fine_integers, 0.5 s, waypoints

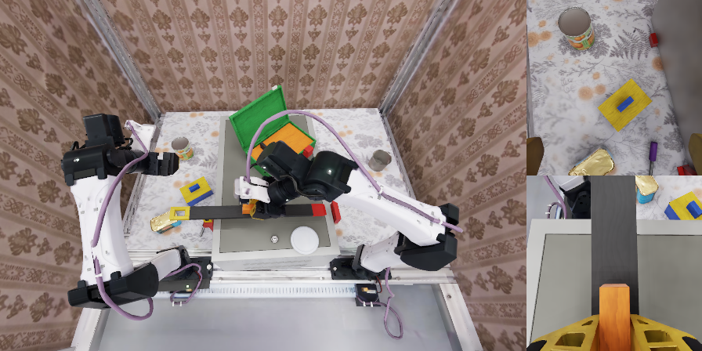R 110 45 296, -5 63 -77, 100 8 0, 16. L 258 330 304, 57 -8 -82, -13 -99 1, 92. Camera -108 3 845, 50 3 -87, 0 -100 -3
11027,4471,29636,-17381,-18861,-6200,1593,25801,32984,30436,29460,-1882,9335,9161

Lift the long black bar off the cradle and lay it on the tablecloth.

15811,939,39155,-19029,-15959,-9727,0,25800,32976,30435,29460,-1882,9335,9276
